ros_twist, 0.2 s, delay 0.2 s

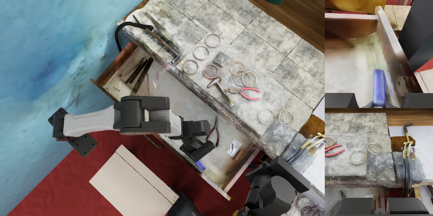R 344 -249 62, 82 0 -57, 0 -100 -1, 0. L 252 -92 -181, -22 -77 -60, -97 21 9, 19. Camera 149 -7 755, 18 17 -97, 68 -74 -1

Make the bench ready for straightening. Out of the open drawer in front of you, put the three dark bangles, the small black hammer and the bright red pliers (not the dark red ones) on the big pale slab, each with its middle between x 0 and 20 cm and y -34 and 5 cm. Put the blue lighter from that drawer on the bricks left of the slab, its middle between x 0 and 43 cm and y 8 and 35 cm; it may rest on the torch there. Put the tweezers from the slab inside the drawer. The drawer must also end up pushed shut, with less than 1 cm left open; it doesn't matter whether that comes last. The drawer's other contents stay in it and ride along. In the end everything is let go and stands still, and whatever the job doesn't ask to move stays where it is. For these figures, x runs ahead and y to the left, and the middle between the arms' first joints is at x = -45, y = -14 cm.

right_twist: {linear: {x: -0.077, y: 0.093, z: -0.069}, angular: {x: 0.01, y: -0.04, z: -0.01}}
right_gripper: {position: 0.000}
left_twist: {linear: {x: 0.079, y: 0.124, z: 0.169}, angular: {x: -0.01, y: 0.04, z: 0.33}}
left_gripper: {position: 0.008}
